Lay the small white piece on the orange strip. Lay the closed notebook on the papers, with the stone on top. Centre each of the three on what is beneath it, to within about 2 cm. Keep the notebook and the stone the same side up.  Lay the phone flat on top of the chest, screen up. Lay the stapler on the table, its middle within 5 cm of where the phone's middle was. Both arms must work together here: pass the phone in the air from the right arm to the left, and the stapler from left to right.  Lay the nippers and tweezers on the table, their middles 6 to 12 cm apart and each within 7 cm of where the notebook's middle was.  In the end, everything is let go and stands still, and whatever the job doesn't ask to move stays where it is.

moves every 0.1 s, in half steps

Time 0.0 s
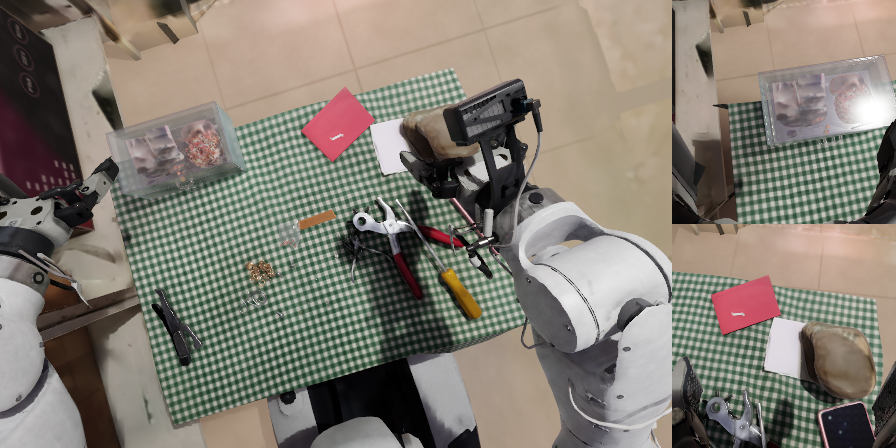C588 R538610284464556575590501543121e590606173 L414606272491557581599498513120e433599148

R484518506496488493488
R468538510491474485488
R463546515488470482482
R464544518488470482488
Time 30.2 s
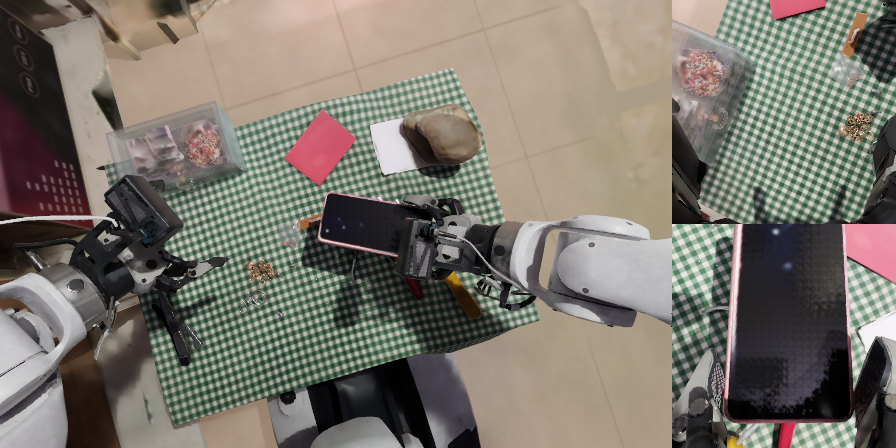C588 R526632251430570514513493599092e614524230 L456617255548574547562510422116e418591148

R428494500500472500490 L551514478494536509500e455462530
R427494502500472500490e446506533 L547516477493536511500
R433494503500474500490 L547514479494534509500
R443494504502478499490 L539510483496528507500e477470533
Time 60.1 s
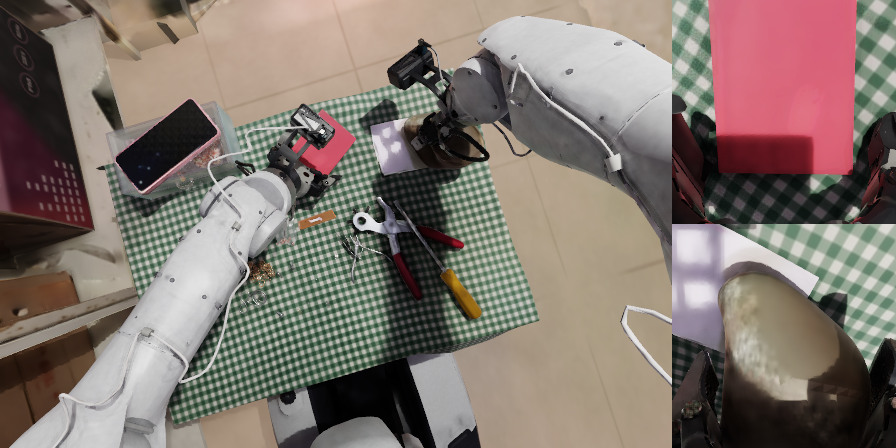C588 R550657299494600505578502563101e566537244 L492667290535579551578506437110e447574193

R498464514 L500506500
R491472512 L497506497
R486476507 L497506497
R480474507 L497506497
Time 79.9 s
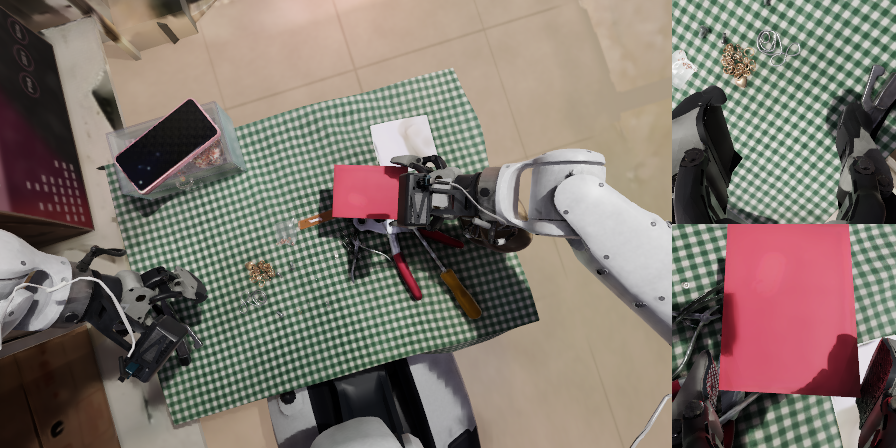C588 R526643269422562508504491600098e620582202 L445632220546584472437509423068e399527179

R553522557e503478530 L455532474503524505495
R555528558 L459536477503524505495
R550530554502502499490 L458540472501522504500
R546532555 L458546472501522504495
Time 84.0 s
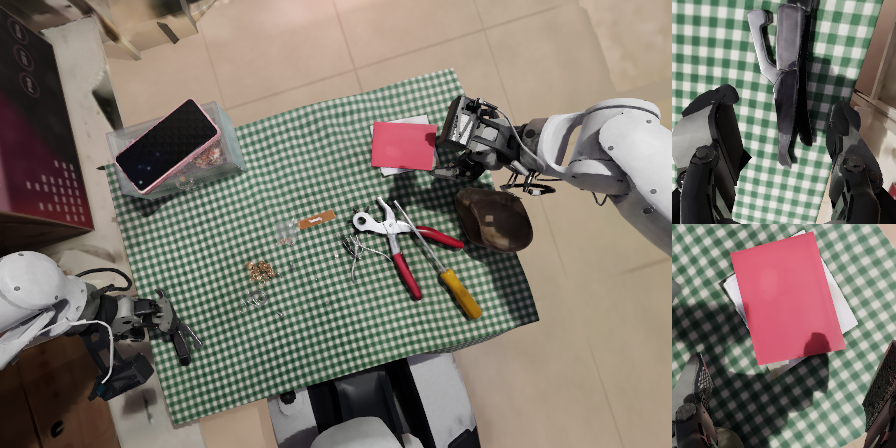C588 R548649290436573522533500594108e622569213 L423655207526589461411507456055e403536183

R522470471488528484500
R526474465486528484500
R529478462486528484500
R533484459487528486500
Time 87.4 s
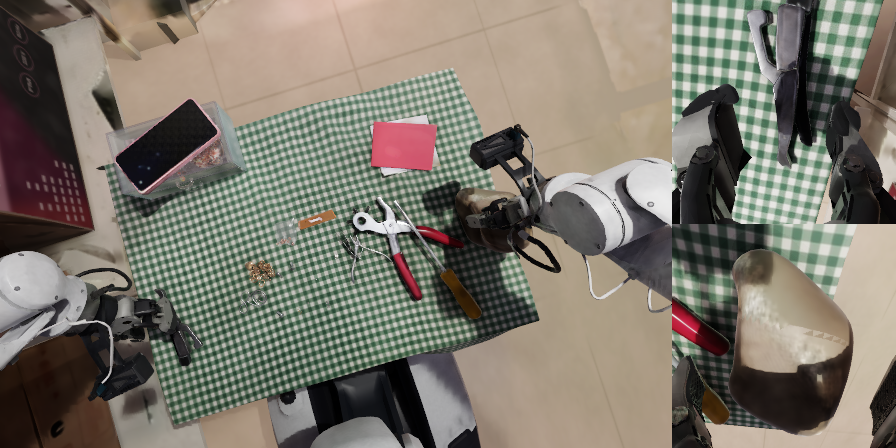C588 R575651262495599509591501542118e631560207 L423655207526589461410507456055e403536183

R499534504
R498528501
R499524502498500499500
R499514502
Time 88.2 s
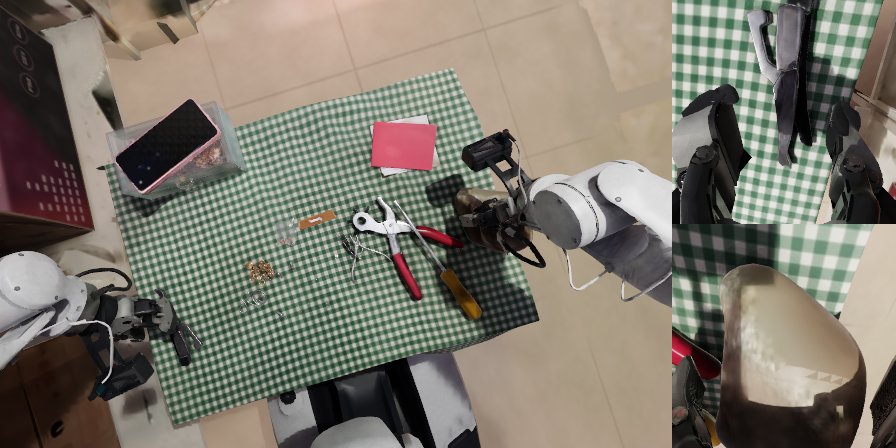C588 R575659262495600508591501541118e629564208 L423655207526589461410507456055e403536183

R499510502
R499510502
R500506500
R500504500
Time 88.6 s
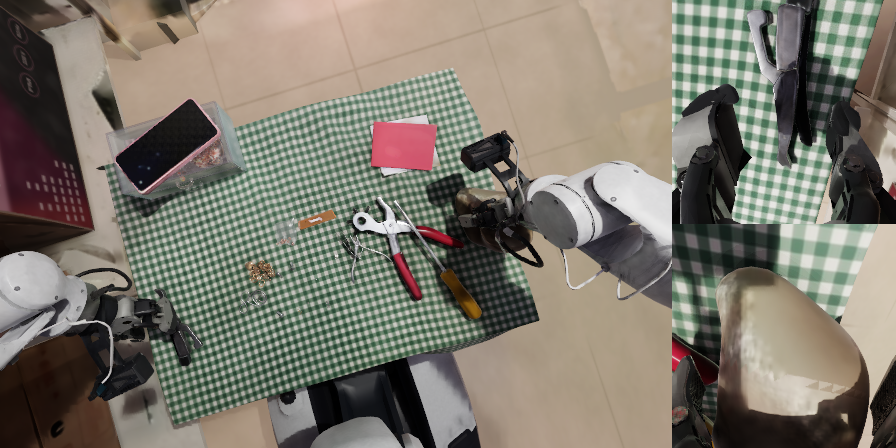C588 R575660262495600508591501541118e628565208 L423655207526589461410507456055e403536183

hold
hold
R499500502500500500460
R499500502500500500460
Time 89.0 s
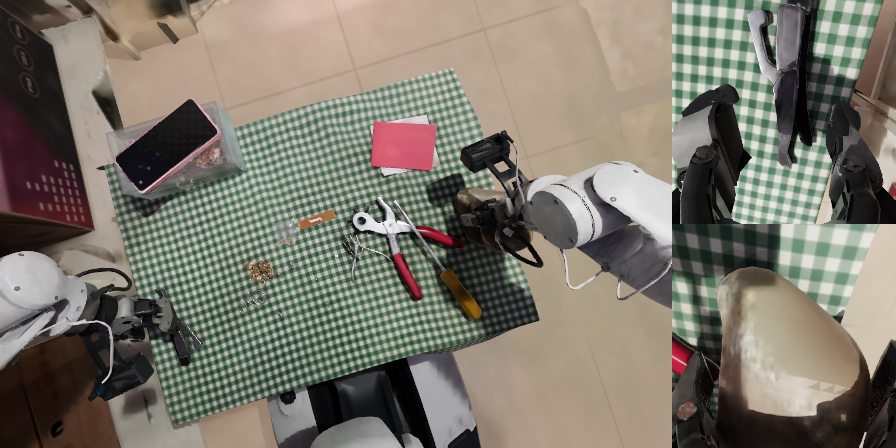C588 R574660262495600508591502542104e628565208 L423655207526589461410507456055e403536183

R499500502501500498469
R501502502501500498474
R501502502501500498474
R502502501500500500474
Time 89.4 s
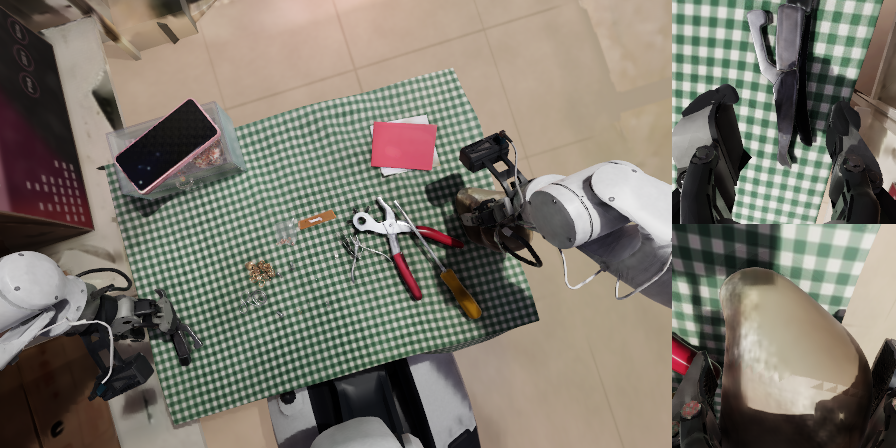C588 R574660262495600507591501542102e628565208 L423655207526589461410507456055e403536183

R501498502
R501496502
R501488502
R502480501
R499468502
R496456507
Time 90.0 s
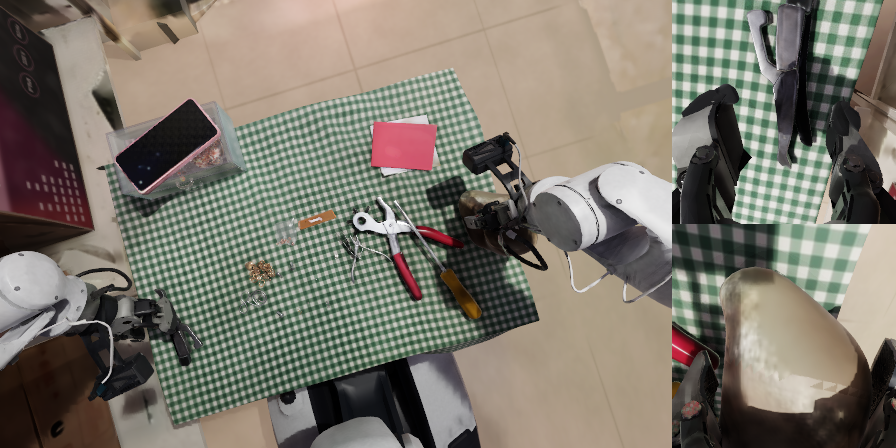C588 R575657261496600506591501542101e629564208 L423655207526589461410507456055e403536183

R478446527
R462440542
R466458537
R484476523
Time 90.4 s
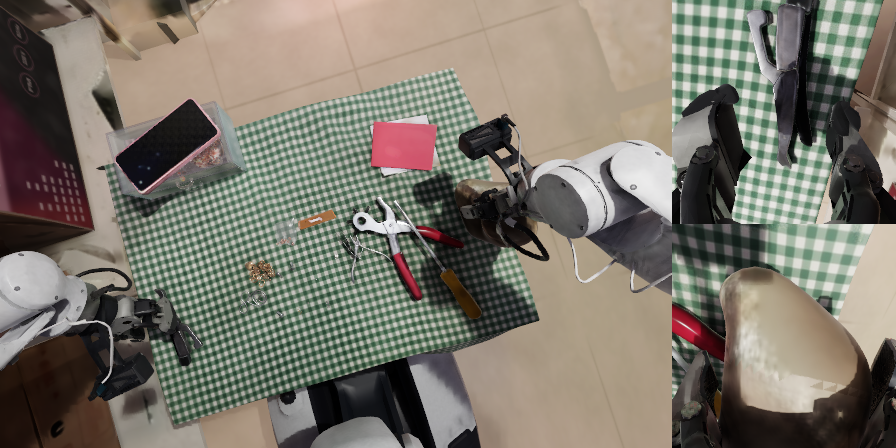C588 R571650265496600507591501542101e627563211 L423655207526589461410507456055e403536183

R497490510
R498490508
R498490508
R496490507
R496492507
R498494506
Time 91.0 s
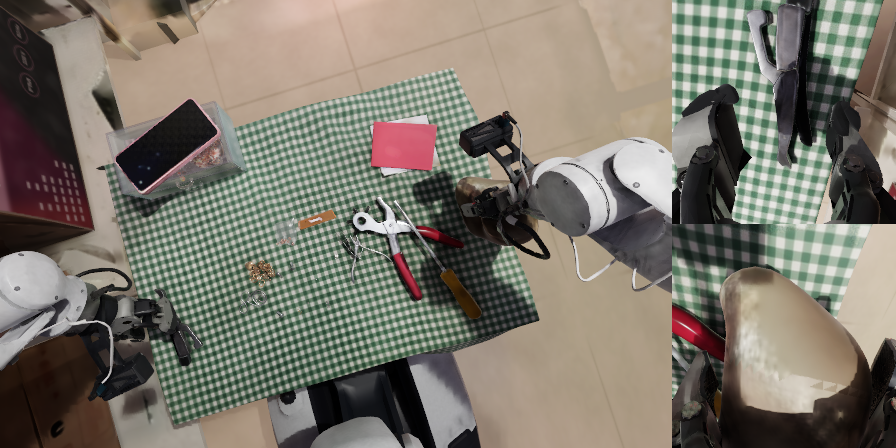C588 R571649265496600507591501542101e627563211 L423655207526589461410507456055e403536183

hold
hold
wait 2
R477500519
R454500540
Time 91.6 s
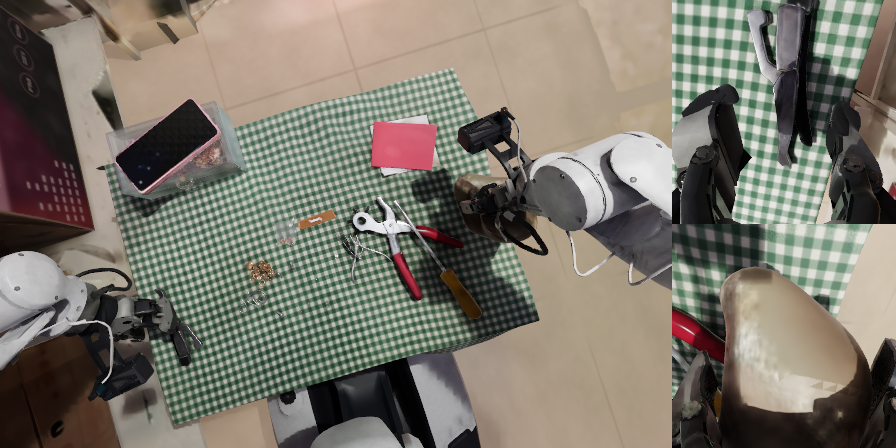C588 R570649267496600507591501542101e626564212 L423655207526589461410507456055e403536183

R444502547
R447502544
R447504546
R445502544
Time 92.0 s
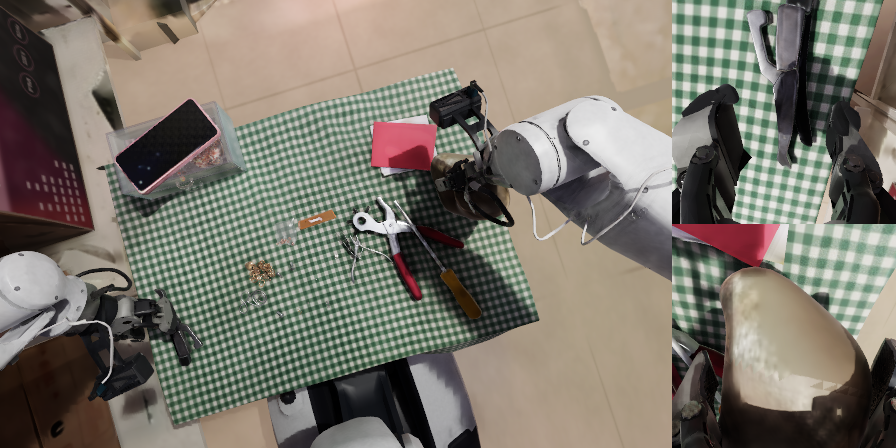C588 R558649277496600507591501542101e615570220 L423655207526589461410507456055e403536183

R445502546e446502542
R447502546e441498545
R449500547
R446500548
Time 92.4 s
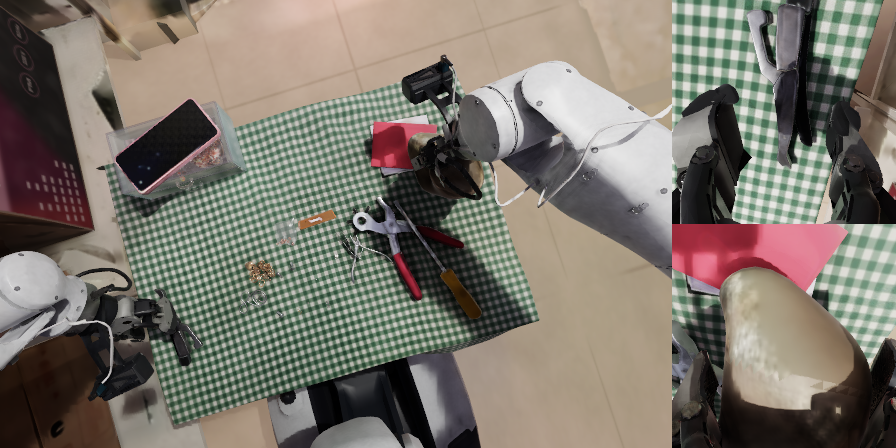C588 R548650286495600507591501542101e604571227 L423655207526589461410507456055e403536183

R444502547
R447500544
R456510536
R468522527e451492520
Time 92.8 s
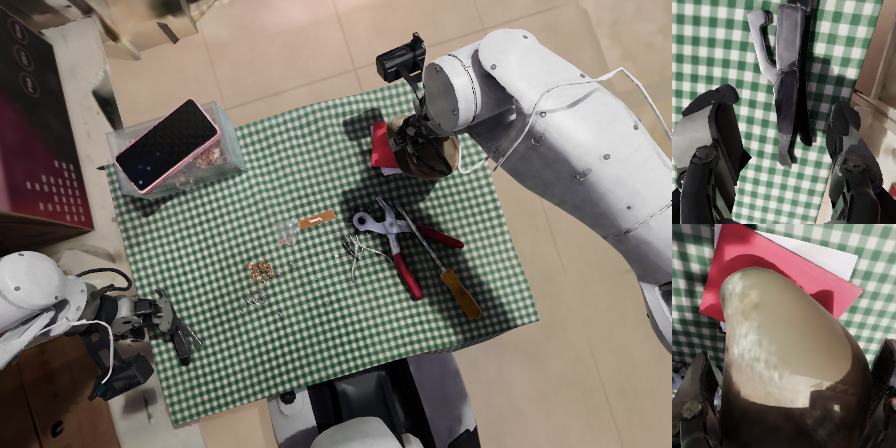C588 R540650294495600507591501542101e592571232 L423655207526589461410507456055e403536183

R474524522e458490518
R480516520
R483512516
R485512511
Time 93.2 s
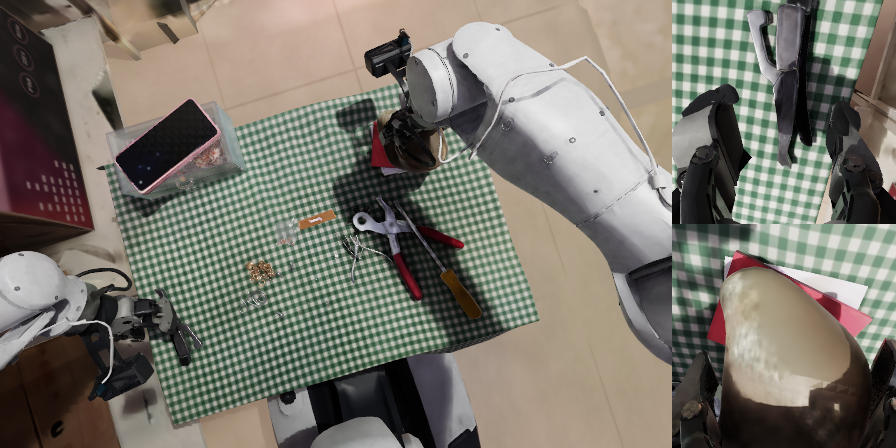C588 R535654297495600507591501542101e585570235 L423655207526589461410507456055e403536183

R490508506
R495508503
R498512501
R496516501
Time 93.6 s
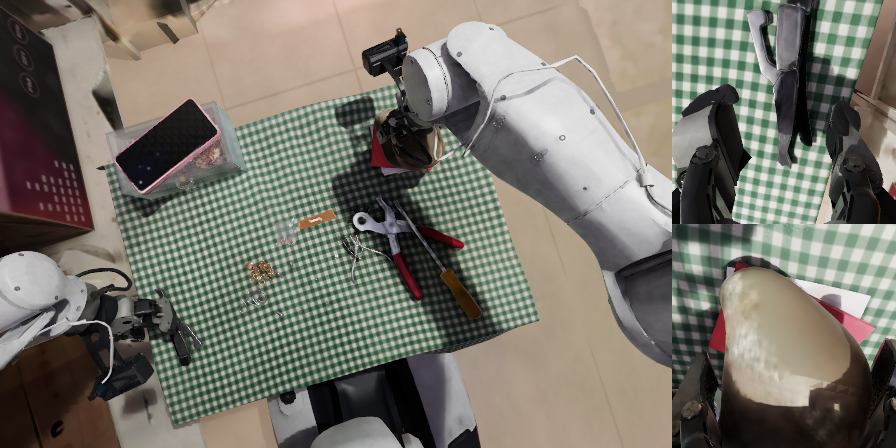C588 R535656298495600508591501541101e583571235 L423655207526589461410507456055e403536183

R497514497
R499512498
R499512498
R499510498
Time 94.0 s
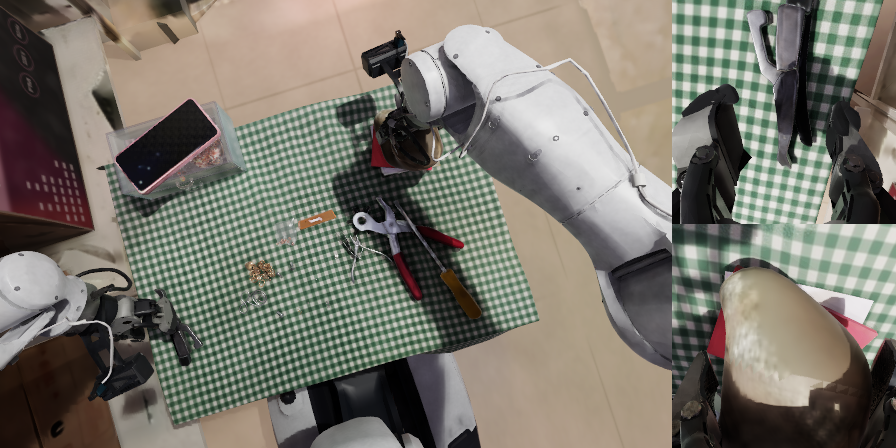C588 R535657299495600507591501541101e582571235 L423655207526589461410507456055e403536183

R499508496
R499506498
R499504498
R499504498
R499504498
R498504499
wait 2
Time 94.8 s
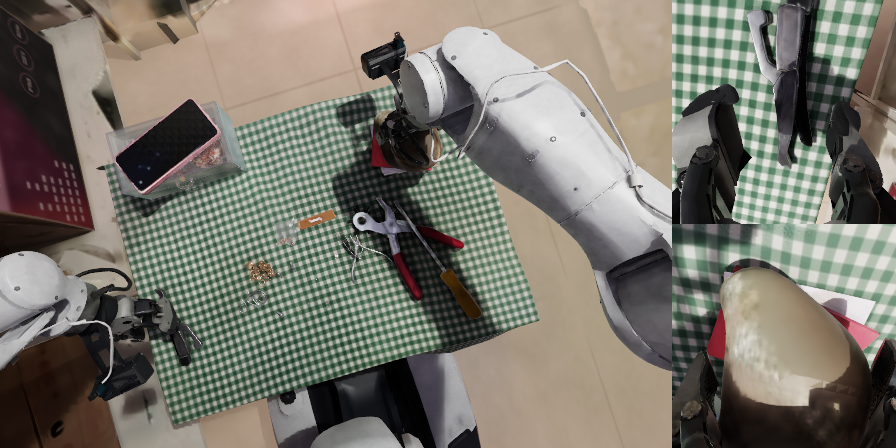C588 R535658298495600507591501541101e581571235 L423655207526589461410507456055e403536183

hold
hold
R499502498500498500520
R499502498500500500520
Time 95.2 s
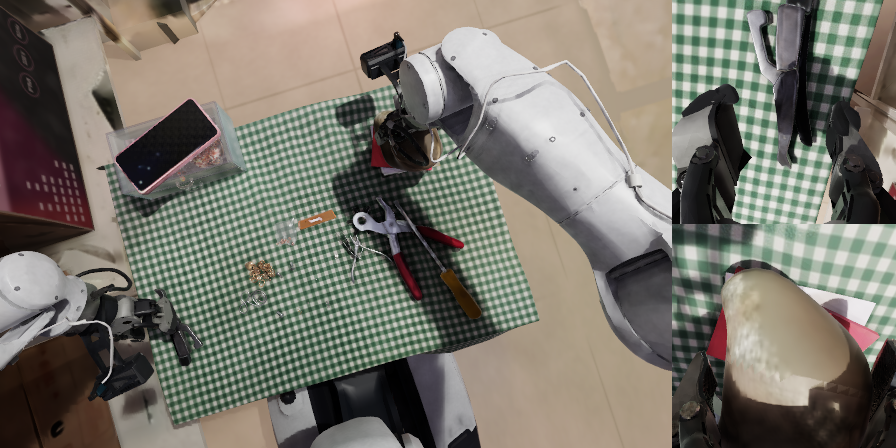C588 R534658299495600508591501542110e581571235 L423655207526589461410507456055e403536183

R501502498500500500517
R505502497
R505502497
R504502499
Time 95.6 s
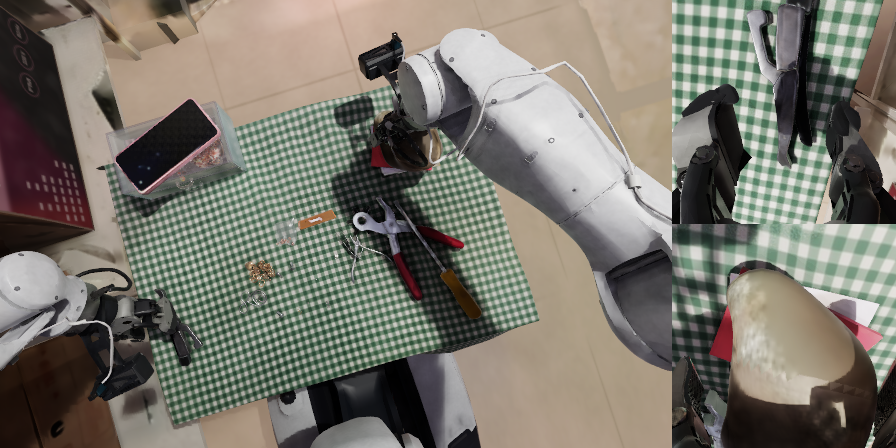C588 R534658298495600508591501542120e582571235 L423655207526589461410507456055e403536183

R504502499
R504478499 L494528509500498500493
R502454499 L485556517500494500493
R499452504 L486554513498494499495
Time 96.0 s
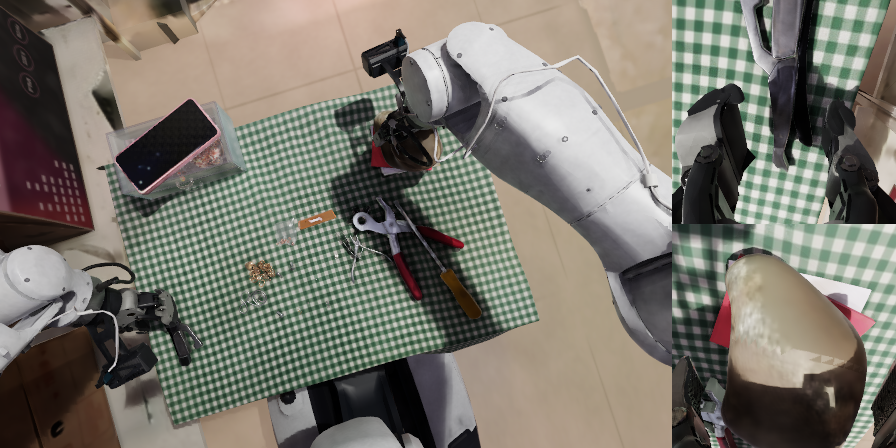C588 R535653298496600507591501542120e584570235 L421661209526588462411507454048e405541185

R494448500 L493536504
R496446493 L499522502
R495450497 L502514501
R496462491 L502508501
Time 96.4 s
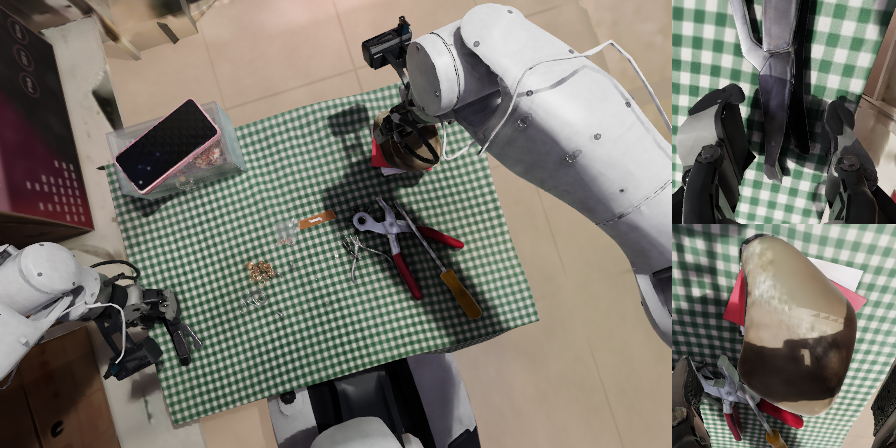C588 R534645296496600507591501542120e588567236 L421665209527588461412506453048e407546186

R495468486e521474506 L502504501
R495474486e519472507 L502504501
R500476494
R500482494
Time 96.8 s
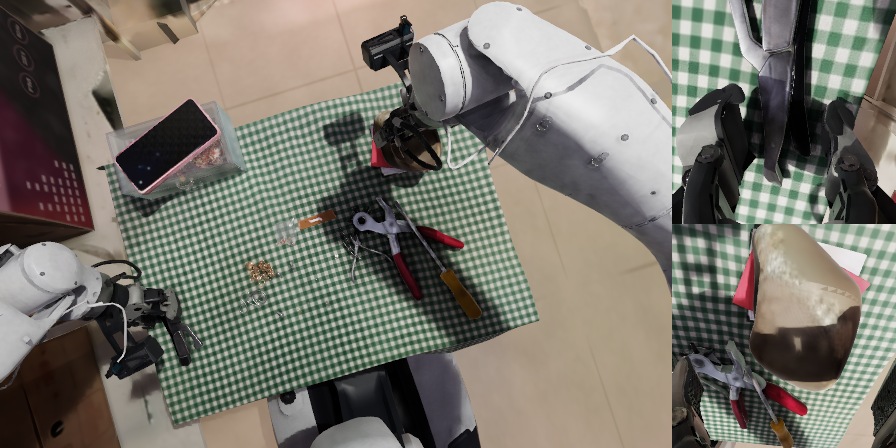C588 R534641294495600508591501542120e591563236 L421666209527588462412506453048e407547186

R498484493 L500502500
R498486493
R498484493e509476506
R500484494e509474506 L502502501
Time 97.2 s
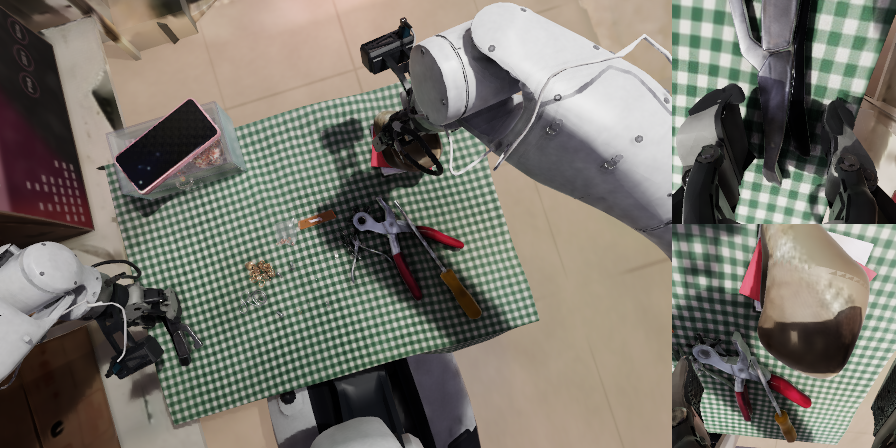C588 R533638291495600507591502542120e593561237 L421666209527588461412506453048e407547186

R502488501
R499494502
hold
R499496502
R499496502
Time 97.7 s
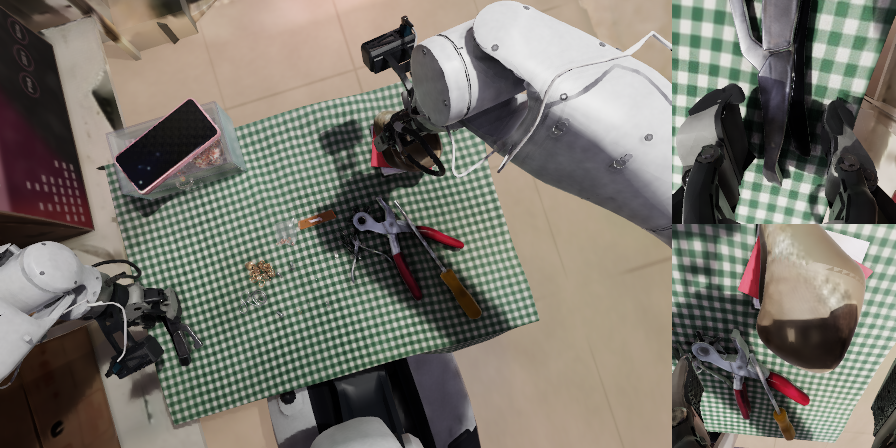C588 R533637291495600507591501542120e594560237 L421666210527588461412506453048e407547186

hold
hold
hold
L501502498500500500460
L501502498500500500460
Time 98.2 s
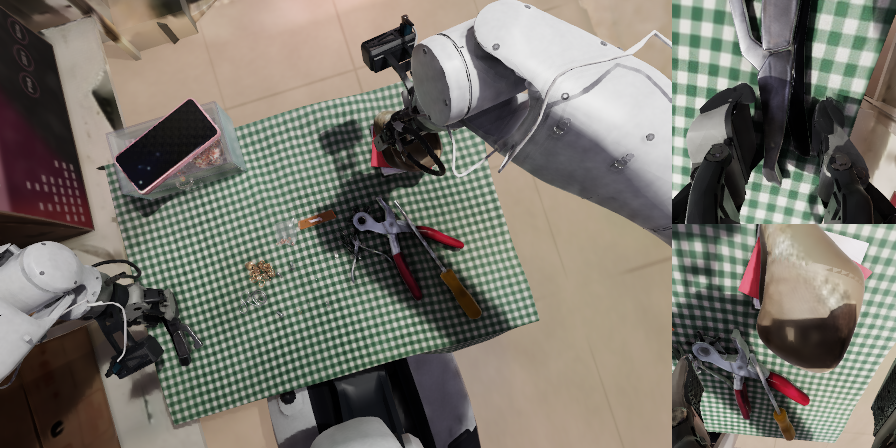C588 R533637291495600508591501542120e594559237 L421666210527588461412506453034e407547186

L500502500500500500464
L502502501500500500469
L502502499500500500469
L501502498500500500469
L502484501
